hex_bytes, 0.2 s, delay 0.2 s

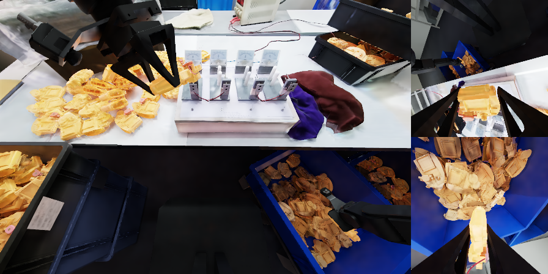R 556 637 -15, 35 93 -6, 86 -30 41, 26. L -77 155 199, 45 81 -37, -75 57 34, 66. Base. Camera 935, 0 86 50, 100 0 0

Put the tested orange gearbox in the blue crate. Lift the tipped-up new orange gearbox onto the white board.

7F2827A217C78597C2EAF7FB805807800800800849800800800
